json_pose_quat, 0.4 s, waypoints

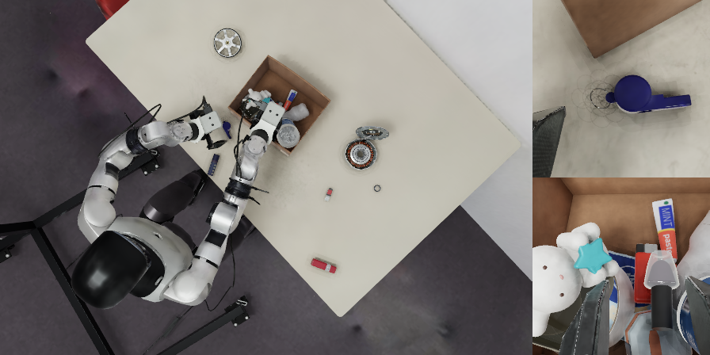R 491 -24 96, 78 18 -60, 15 -98 -10, 43. L 370 82 60, 53 -35 -77, -54 -84 1, 82. Camera 295 -150 1186, 4 3 -100, 60 -80 0
{"right": {"position": [0.491, -0.024, 0.096], "rotation": [0.079, -0.894, -0.044, -0.439], "gripper": 0.043}, "left": {"position": [0.370, 0.082, 0.060], "rotation": [0.098, 0.905, -0.262, 0.321], "gripper": 0.082}}

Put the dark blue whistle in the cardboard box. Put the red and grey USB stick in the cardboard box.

{"right": {"position": [0.495, -0.044, 0.148], "rotation": [0.086, -0.890, -0.069, -0.443]}, "left": {"position": [0.372, 0.081, 0.053], "rotation": [0.096, 0.905, -0.262, 0.321]}}
